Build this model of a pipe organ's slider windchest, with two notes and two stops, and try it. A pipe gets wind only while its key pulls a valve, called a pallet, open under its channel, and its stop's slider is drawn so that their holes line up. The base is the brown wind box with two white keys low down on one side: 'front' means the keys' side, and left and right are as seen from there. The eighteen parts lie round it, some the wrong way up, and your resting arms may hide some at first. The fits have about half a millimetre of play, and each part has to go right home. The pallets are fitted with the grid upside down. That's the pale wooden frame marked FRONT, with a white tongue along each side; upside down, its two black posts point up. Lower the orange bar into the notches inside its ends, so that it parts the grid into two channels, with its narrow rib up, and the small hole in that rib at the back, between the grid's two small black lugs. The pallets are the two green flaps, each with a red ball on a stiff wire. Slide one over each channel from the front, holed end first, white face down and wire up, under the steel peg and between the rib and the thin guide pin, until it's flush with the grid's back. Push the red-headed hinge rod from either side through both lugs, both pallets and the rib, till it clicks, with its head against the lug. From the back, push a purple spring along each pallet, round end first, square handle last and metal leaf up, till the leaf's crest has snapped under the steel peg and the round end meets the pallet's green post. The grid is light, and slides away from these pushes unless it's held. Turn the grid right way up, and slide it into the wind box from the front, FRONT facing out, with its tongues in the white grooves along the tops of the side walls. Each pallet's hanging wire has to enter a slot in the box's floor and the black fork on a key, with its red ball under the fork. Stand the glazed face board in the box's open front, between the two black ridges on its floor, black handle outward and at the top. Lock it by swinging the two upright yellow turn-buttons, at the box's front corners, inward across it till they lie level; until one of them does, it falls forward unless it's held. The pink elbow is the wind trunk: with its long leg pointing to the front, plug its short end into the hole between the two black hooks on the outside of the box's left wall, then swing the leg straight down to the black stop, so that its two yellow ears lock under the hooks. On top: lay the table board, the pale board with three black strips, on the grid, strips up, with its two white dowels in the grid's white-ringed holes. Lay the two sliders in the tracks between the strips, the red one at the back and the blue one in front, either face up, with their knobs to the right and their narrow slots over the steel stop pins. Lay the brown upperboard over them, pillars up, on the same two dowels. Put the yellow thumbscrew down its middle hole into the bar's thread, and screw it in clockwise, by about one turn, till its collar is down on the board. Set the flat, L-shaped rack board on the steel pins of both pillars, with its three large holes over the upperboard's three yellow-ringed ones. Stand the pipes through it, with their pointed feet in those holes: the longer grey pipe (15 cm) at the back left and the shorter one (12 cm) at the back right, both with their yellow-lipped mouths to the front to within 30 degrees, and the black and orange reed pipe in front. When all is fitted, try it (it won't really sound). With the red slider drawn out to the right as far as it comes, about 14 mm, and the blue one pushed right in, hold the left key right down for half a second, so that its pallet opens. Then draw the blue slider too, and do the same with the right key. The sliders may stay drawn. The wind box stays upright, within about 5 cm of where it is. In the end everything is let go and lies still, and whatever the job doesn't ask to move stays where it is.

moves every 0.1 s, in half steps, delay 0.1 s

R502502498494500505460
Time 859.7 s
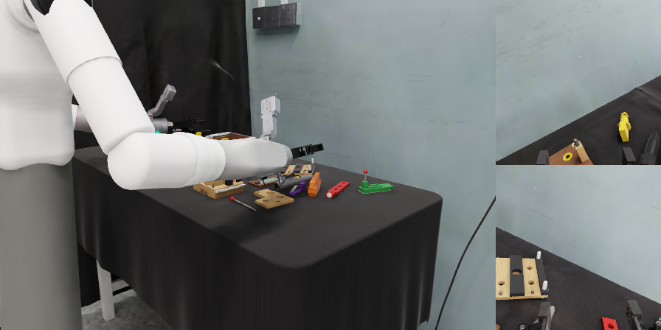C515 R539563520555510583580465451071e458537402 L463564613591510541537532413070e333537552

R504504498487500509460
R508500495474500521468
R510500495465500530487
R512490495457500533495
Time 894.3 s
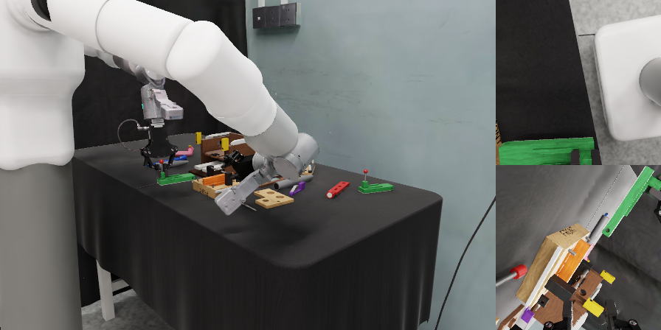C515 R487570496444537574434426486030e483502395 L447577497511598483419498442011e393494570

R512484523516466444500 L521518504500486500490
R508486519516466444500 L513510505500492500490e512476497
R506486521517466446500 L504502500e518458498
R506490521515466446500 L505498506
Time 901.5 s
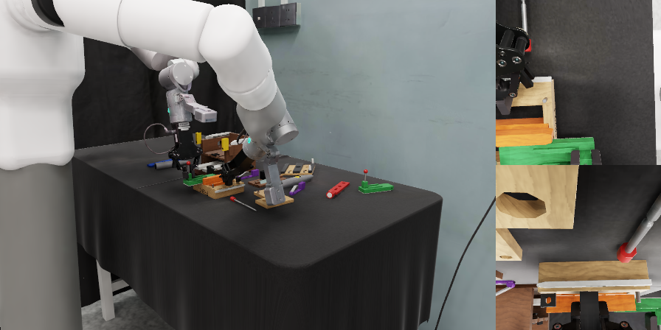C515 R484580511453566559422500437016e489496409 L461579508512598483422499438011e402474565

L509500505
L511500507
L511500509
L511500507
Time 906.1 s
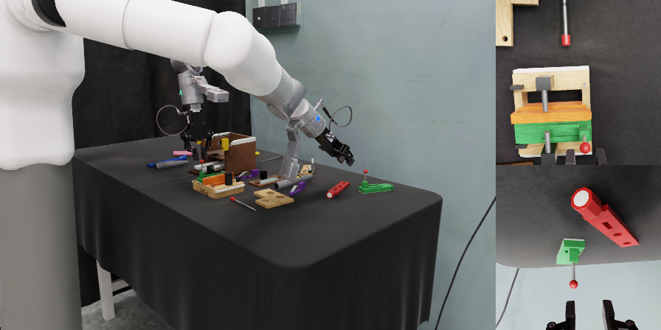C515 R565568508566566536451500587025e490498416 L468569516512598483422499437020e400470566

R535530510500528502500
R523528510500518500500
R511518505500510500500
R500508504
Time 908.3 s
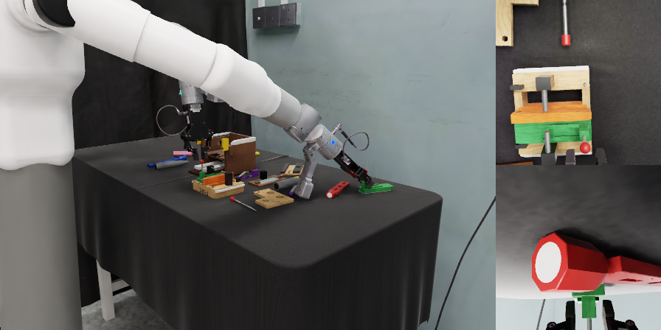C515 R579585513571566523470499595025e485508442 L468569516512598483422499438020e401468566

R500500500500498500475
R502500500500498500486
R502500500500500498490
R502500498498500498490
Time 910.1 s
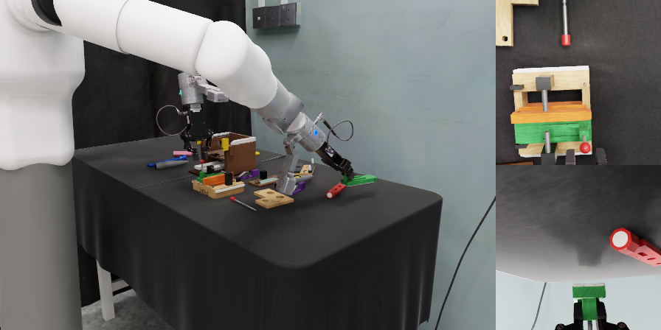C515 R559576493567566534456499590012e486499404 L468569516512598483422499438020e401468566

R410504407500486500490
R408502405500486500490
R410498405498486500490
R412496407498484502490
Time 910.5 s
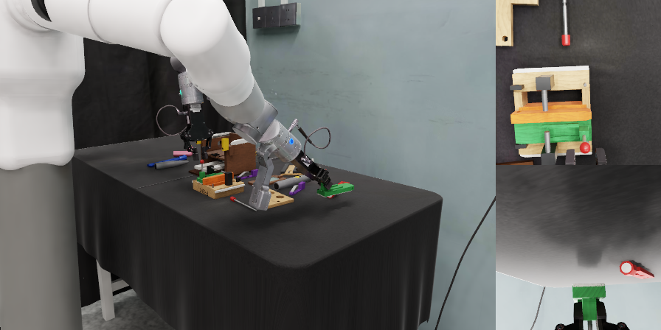C515 R540575475564566540447499585012e479491384 L468569516512598483422499438020e401468566

R414496410500484502490
R432510425500488500490
R443524439498490500490
R466532465498494500490
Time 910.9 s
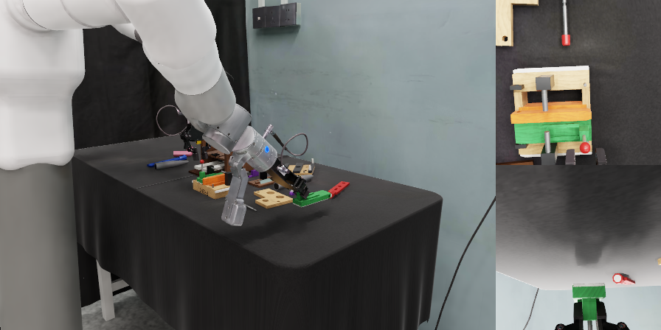C515 R526577461559565547438499579012e471483373 L468569516512598483422499438020e401468566

R486536481498496500490
R496522496
R498508498
hold
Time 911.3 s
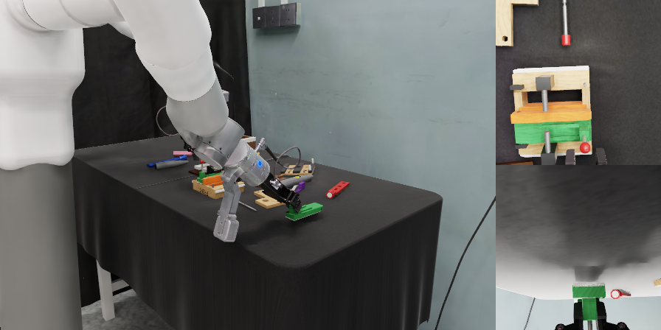C515 R524581459558566547437500578012e470482373 L468569516512598483422499438020e401468566

hold
R500506500
R500512500
R498516500
R498516502
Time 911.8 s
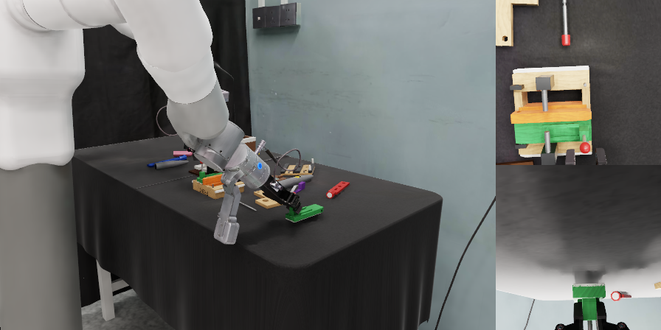C515 R524583459558566548437500578012e471483373 L468569516512598483422499438020e401468566

R498512500
R500512500
R500510500
R500506500
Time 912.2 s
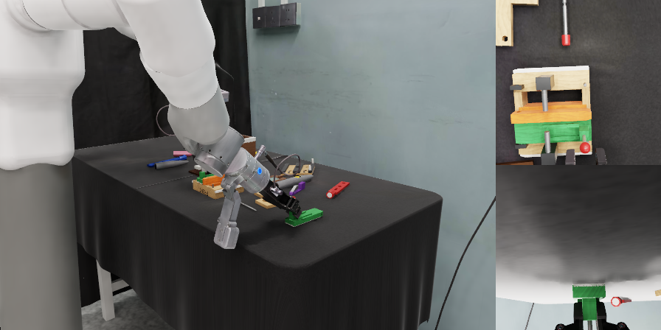C515 R524585459558566548437500578012e471484374 L468569516512598483422499438020e401468566

hold
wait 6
R498502500500500502514
R500500500500500500512
R491484495500500500509
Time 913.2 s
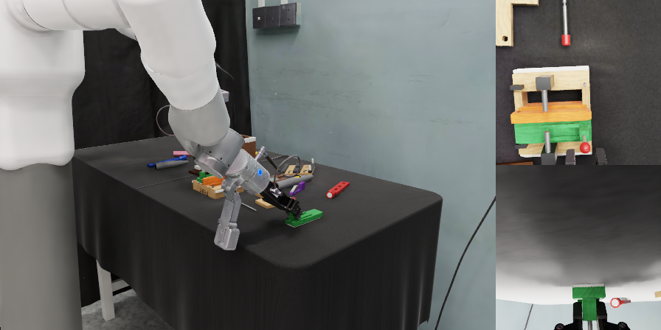C515 R524586459558566548437499578021e471484373 L468569516512598483422499438020e401468566

R485466489
R480446480500504502500
R480434478503508506500
R489444487504522520500
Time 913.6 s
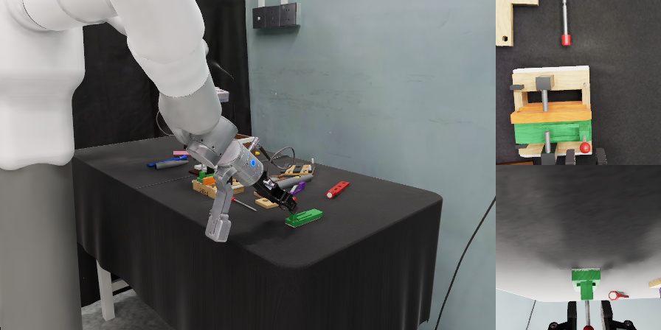C515 R519578455557568546439497579022e467479370 L468569516512598483422499438020e401468566

R499458494505534534500
R511460507508540537500
R517464506506542540500
R519470510506542542500
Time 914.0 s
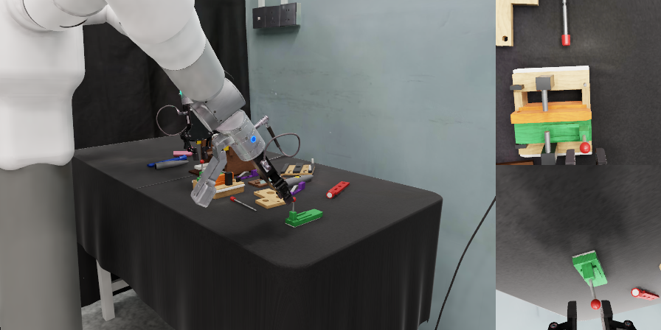C515 R518573453545583532468481593022e465477369 L468569516512598483422499438020e401468566

R523472512508544539500
R521478510508544541500
R521482510507544544500
R523484508507546544500
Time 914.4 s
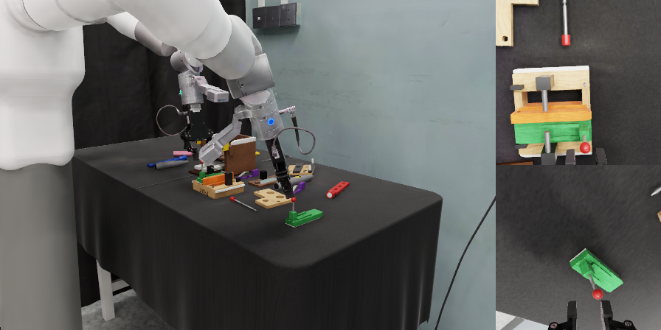C515 R520570453527593525502474597022e469479371 L468569516512598483422499438020e401468566

R521488510507546544500
R521494506507546546500
R519496506507546546500
R519500504505546544500
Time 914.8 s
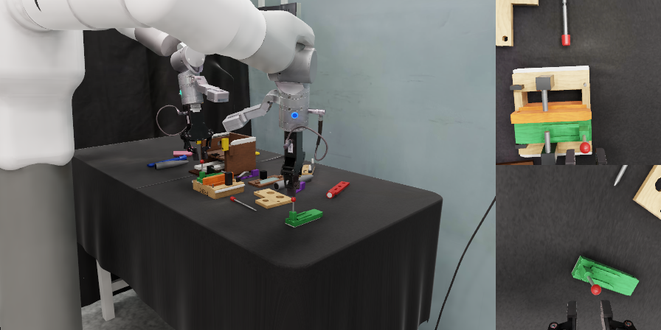C515 R522570454501597523543479588022e475484378 L468569516512598483422499438020e401468566

R517504506504544542500
R513508507506540536500
R509512505505534532500
R502514504502522524500
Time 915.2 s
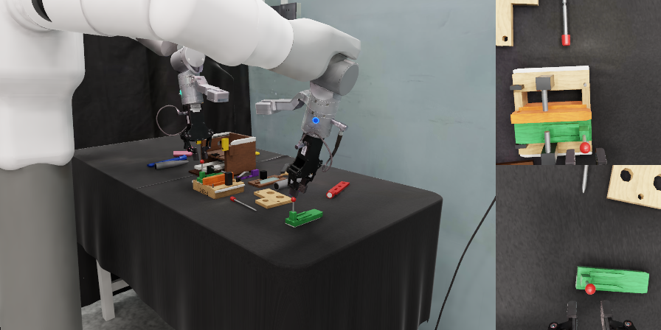C515 R524572455479593530573495568022e480488385 L468569516512598483422499438020e401468566

R502512504502516516500
R500506504501508508500
hold
hold
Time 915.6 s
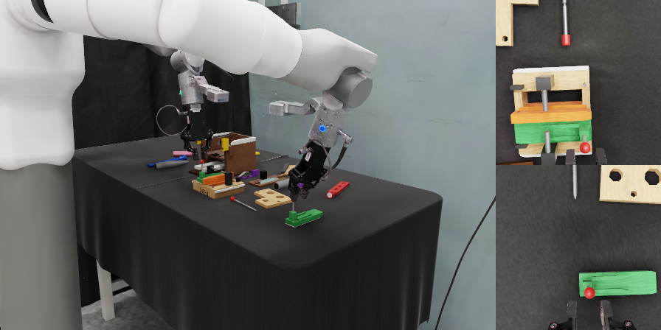C515 R524573455474591532578500563022e482490388 L468569516512598483422499438020e401468566

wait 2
R498514504
R497530508
R493538509
R493534507500498500500
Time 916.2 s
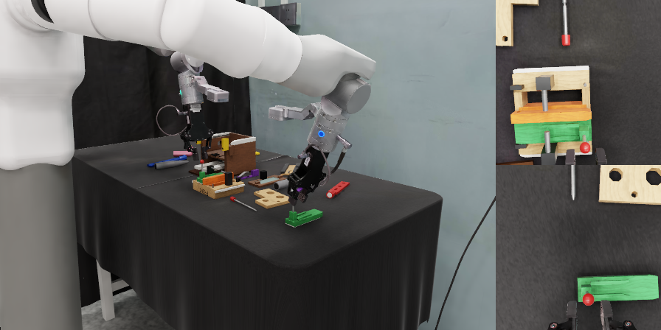C515 R524577456475591532578500562022e482491388 L468569516512598483422499438020e401468566

R495528507
R497524506
R496520504
R496516502
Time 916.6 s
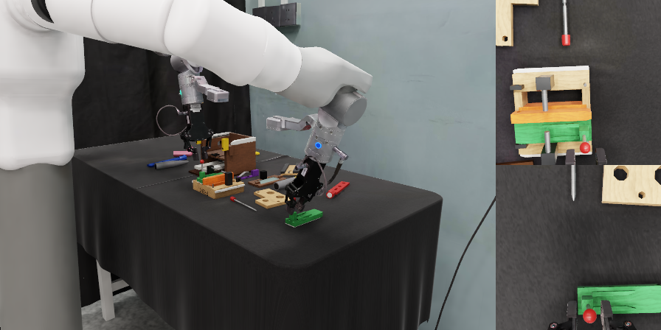C515 R523582457474591532578500563022e483493390 L468569516512598483422499438020e401468566

R498510502e505492506
R498512502e505490506
R500510504
R499512506
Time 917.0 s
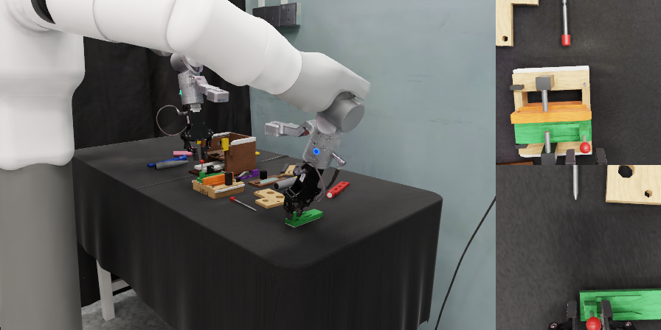C515 R522585457474591531578500563022e483492391 L468569516512598483422499438020e401468566

R499506506500500498478
R498502502500500500478
R500500502500500500489
R500500500500500500490
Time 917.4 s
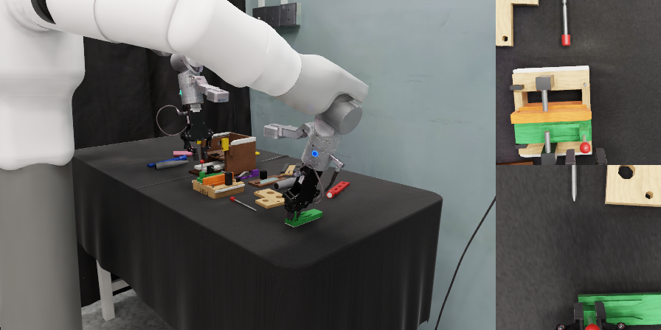C515 R522586458475591531578500563011e483492391 L468569516512598483422499438020e400468567

R500500502500500500490
R500500502500500500490
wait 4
R500480500 L500494504494500497510
R498460500 L501488508489500491510
R473442515 L500484520480498482507
R447436530 L500480522471498477500
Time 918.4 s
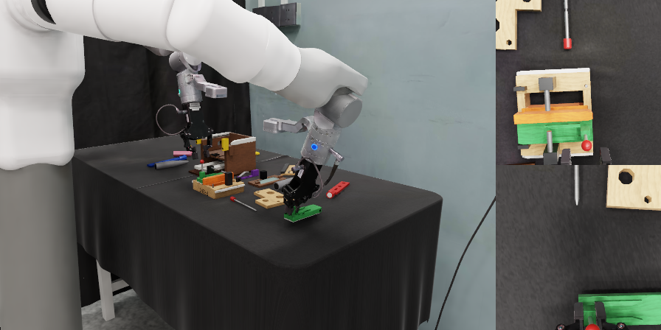C515 R520582459474592530578501563011e483491390 L468567516517596477421499438029e396469570

R410460543 L496486535461498472500
R391488551 L494490537454498465500
R374504549 L487504550452496465500
R374508545 L485510550450496465500
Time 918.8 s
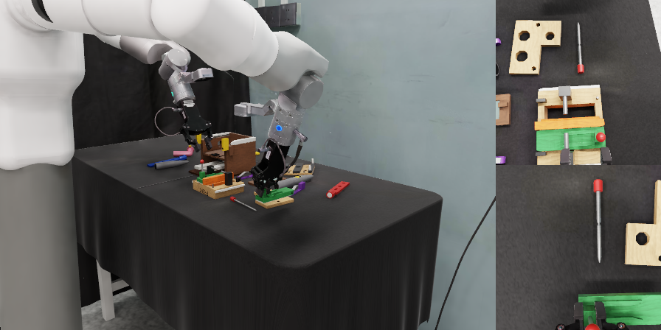C515 R500576469475592531578500562011e480488384 L469563522541574447421501439029e377477582

R374504543 L487524552452496467500e423590518
R374502543500500502490 L487536550455496468500e446598502
R380500541 L493542533463496476500
R381498538 L498544520474496483500
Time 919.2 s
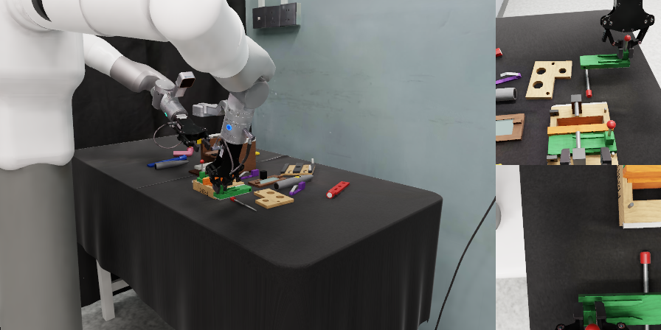C515 R478577477476592531579500561011e479488384 L468565530555545430421501439029e366491585

R393496535 L504534502483498488500
R403494534 L506530495487498491500
R418498541 L505516493494500497500
R426504546 L500510498
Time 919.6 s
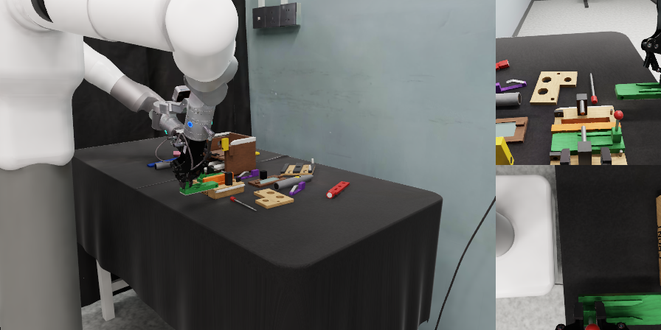C515 R459576484476592531579500561011e482492389 L469571531559531426422500438029e367501582

R464510540
R495512533
R512510519
R505502508
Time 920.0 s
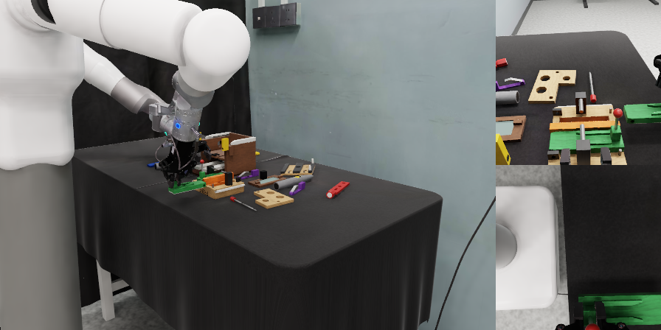C515 R453579491475592531578501562011e484497396 L469572530559531426422500438029e367502581

hold
hold
L507512493
L514524484
L516528476
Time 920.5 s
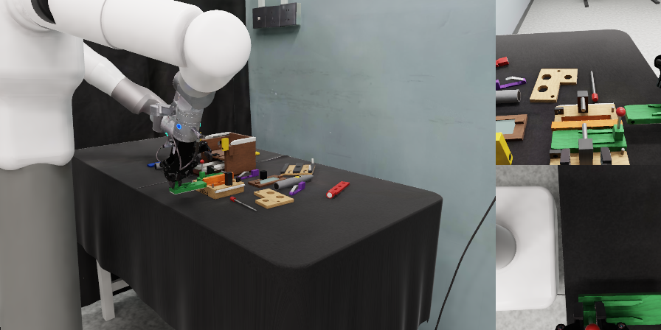C515 R453579492475592531578501562011e485498396 L470574530559532426422500437029e369503580

L512524481
L509518485
L509514487
L509512489
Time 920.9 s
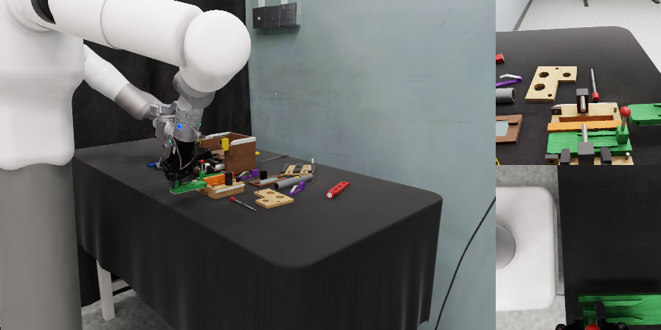C515 R453579492475592531578501562011e485498396 L472578527559532426422500438029e372506578

L507512489
L503508492
L503508492
L505510491
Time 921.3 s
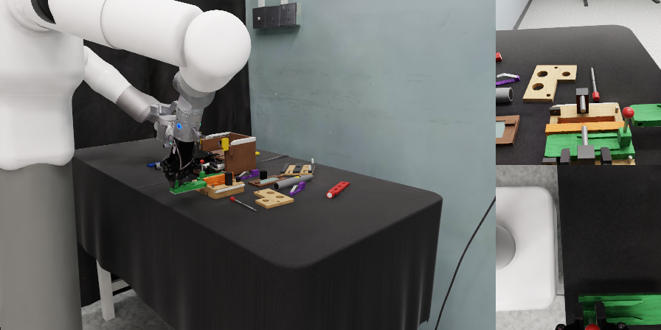C515 R453579492475592531578500562011e485498396 L474580525559532426422500438029e374507577

L507510489
L503506494500500500471
L502502498500500500471
L500500498500500500482
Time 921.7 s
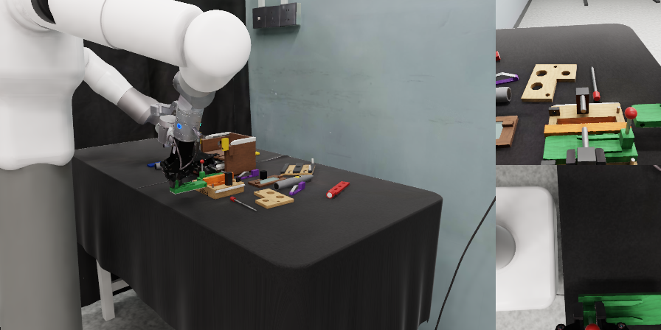C515 R453579492475592531578500562011e485498396 L474581524559532426422500438017e375508576

L500500498500500500485
L500500500500500500485
L500502498500500500485
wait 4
R504500504
R509500505
R509500505
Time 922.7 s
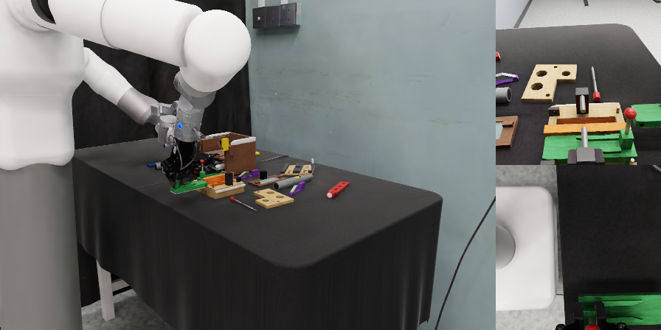C515 R454579492475592531578501562011e485498397 L474581524559532426422500438016e375508576

R507500507
R509502509
R507500507
R507500507
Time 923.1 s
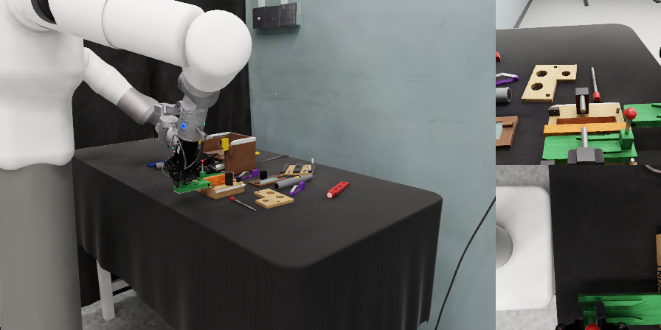C515 R455579493475592531578500562011e485498397 L474581524559532426422500438016e375508576

R507500511
R507500509
R507500507
R509500509
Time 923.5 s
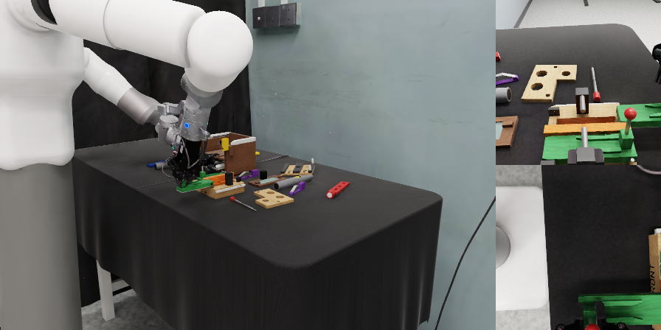C515 R457579494475592531578500562011e486498399 L474581524559532426422500438016e375508576

R507500507
R507500507
R509502509
R509502509
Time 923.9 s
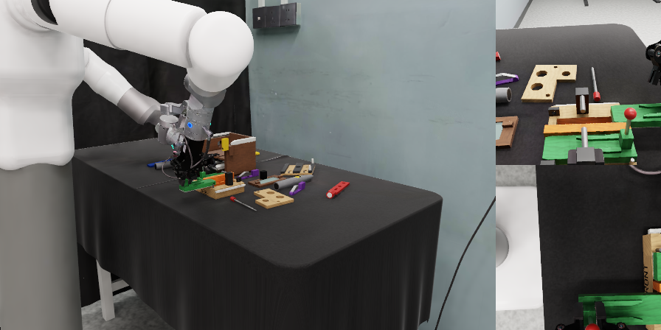C515 R459579496475592531578501562011e486498400 L475581524559532426422500438016e375508576

R509500509
R511500511
R511500511
R509500509
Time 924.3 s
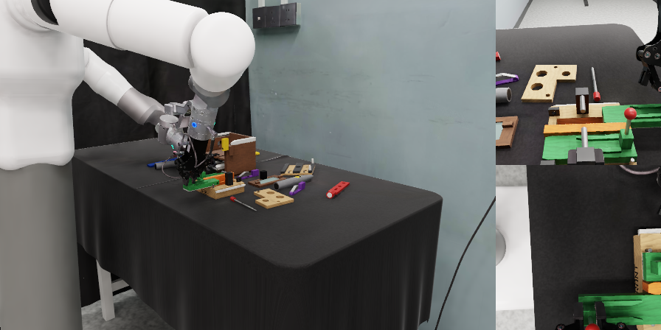C515 R461579498475592531578501562011e487498401 L475581524559531426422500438016e375508576

R509500511
R509500511
R509500509
R511500509
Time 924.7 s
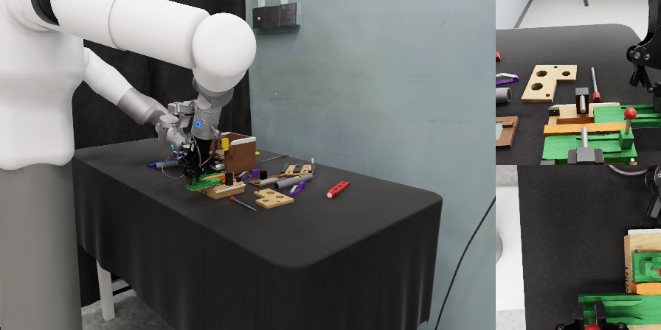C515 R463579499475592531578500562011e487498403 L475581524559531426422500438016e375508576

R509500509
R509500511
R511502511
R509500511
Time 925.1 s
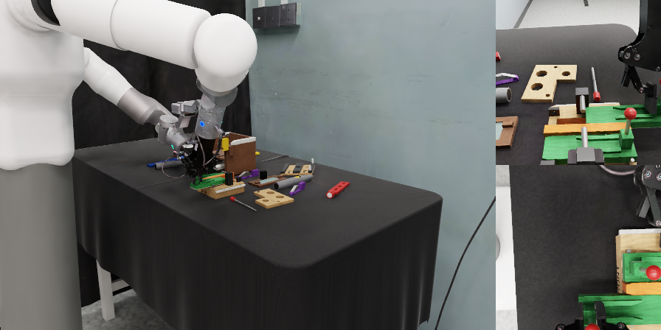C515 R465579501475592531578500562011e487498404 L475581524559531426422500438016e375508576

R509500509
R509500509
R509500509
R509500511
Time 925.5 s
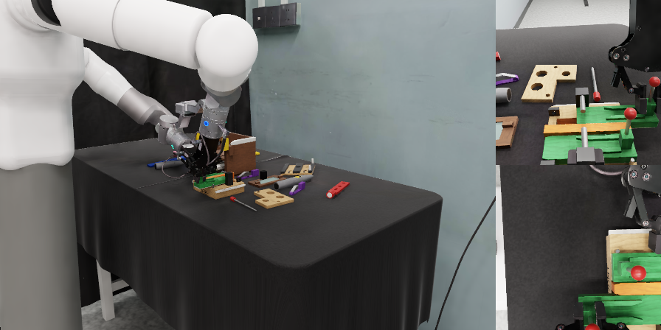C515 R467579502475592531578500562011e488498406 L475581524559531426422500438016e375508576

R511502511
R509502509
R509500509
R509500511
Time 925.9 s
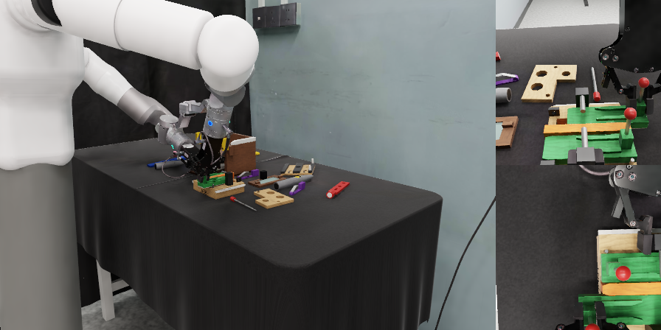C515 R469579504475592531578500562011e488499407 L475581524559531426422500438016e375508576

R509500509
R509500509
R509502509
R509502509
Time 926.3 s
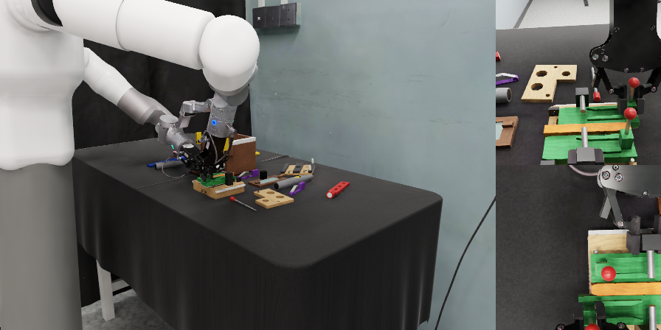C515 R472579506475592531578500562011e489499409 L475581524559531426422500438016e375508576

R507502507
R507502507
R507502507
R507504507
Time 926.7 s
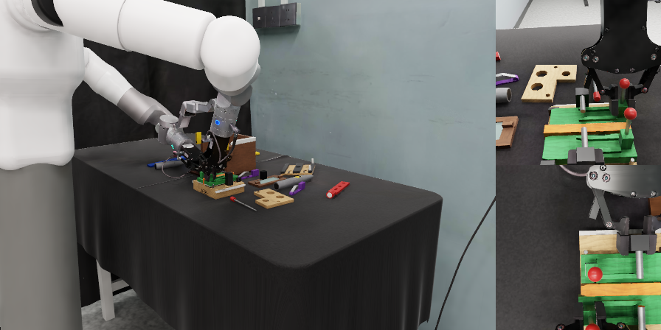C515 R473579507475591532578500562011e489499410 L475581524559531426422500438016e375508576

R505502506
hold
hold
hold
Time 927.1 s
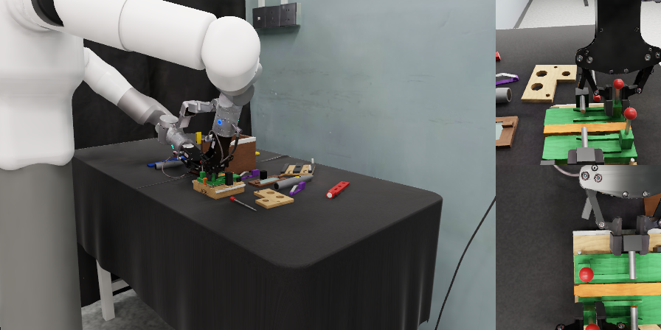C515 R474579508475592531578500562011e489499411 L475581524559531426422500438016e375508576

hold
hold
R498502498
R500502498
R500502498500500500514
R500502500500500500510
R500502500500500500508
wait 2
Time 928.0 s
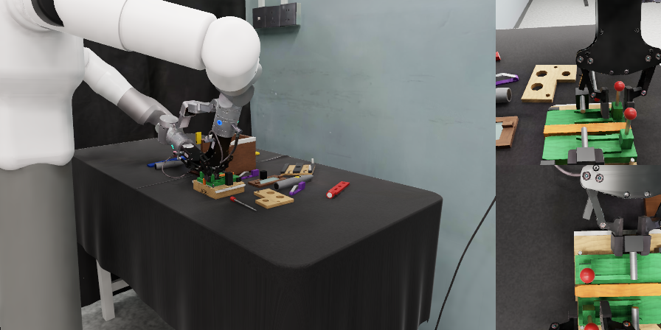C515 R474579508475591531578500562020e489498410 L475581524559531426422500438016e375508576

hold
R503482494
R507464489
R518440484498500498505
R524424479495500494505
R545462471482502482500
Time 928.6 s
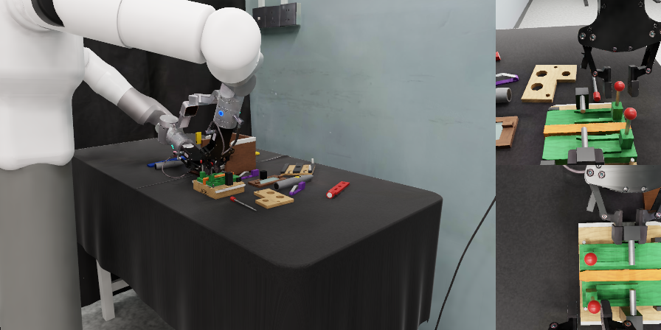C515 R476570504475593529578501562024e490494410 L475581524559531426422500438016e375508576

R558508462469500471500
R549526465467500473500
R542520474471500477500
R525522485480500484500
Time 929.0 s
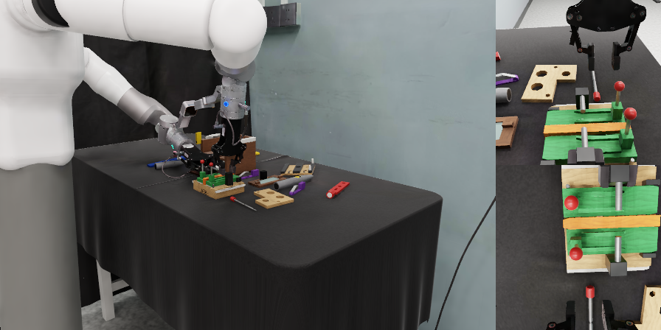C515 R487573496494600507579500561025e492490414 L475581524559531426422500438016e375508576

R512526495489498491500
R504516498
R500506500
hold
